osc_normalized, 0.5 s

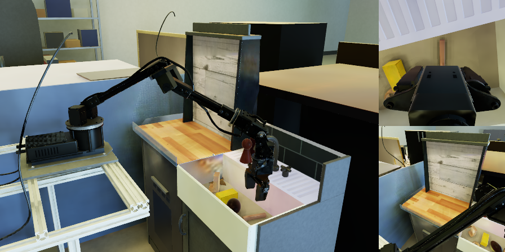R 361 -287 -6, 0 2 -100, -21 -98 -2, 55. Camera -112 -847 421, 43 84 -33, 89 -45 -1

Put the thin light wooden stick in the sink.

[-0.087, 0.070, 0.272, 0.000, 0.002, 0.001, -0.99]
